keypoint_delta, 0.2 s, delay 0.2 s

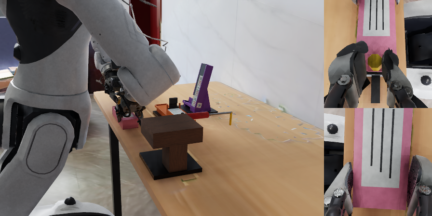R -127 416 1157, -24 79 57, 92 -1 39, 64. L -168 378 1268, 31 51 -80, -93 1 -35, 16. Camera 442, 0 31 95, 100 0 0

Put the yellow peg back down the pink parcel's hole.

R500499501481501490517501507 L500501500477499491523499509
